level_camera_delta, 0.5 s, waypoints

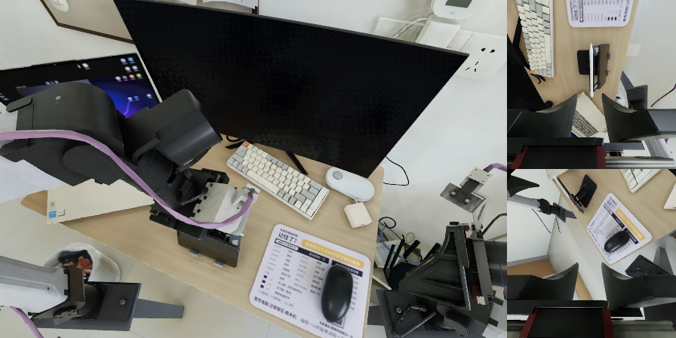R 240 400 53, -75 62 25, 67 68 31, 49. L -114 402 173, 33 94 1, -36 13 -92, 52. Camera 626, -1 84 54, 100 1 0

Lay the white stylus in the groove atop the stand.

R500500500500500500499 L501497500500499499501
